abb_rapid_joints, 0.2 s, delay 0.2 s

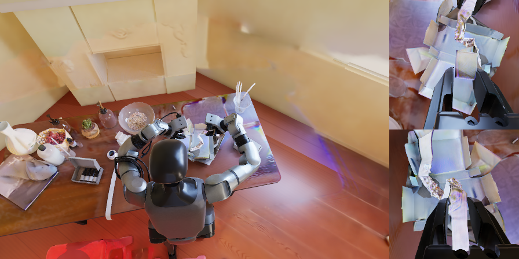R joints -63 -62 32 11 25 31 76, 324 -144 161, 13 62 -77, 97 -25 -4, 23. L joints -82 35 -37 -9 -44 81 -34, 302 -27 182, 18 -62 -76, -97 -26 -2, 22. Camera -199 -44 1115, 49 -3 -87, -4 -100 1
T_ROB_R: MoveAbsJ [-63.0,-62.1,32.5,11.2,25.2,31.5,76.4], vmax, fine, tool0;
T_ROB_R: g_MoveTo 23.4;
T_ROB_L: MoveAbsJ [-81.7,35.1,-36.9,-9.0,-43.5,80.7,-34.3], vmax, fine, tool0;
T_ROB_L: g_MoveTo 21.9;

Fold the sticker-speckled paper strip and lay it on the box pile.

T_ROB_R: MoveAbsJ [-53.9,-54.4,26.8,4.1,29.0,35.9,56.0], vmax, fine, tool0;
T_ROB_R: g_MoveTo 0.0;
T_ROB_L: MoveAbsJ [-67.4,24.0,-31.6,-13.3,-46.4,77.4,-4.6], vmax, fine, tool0;
T_ROB_L: g_MoveTo 0.0;
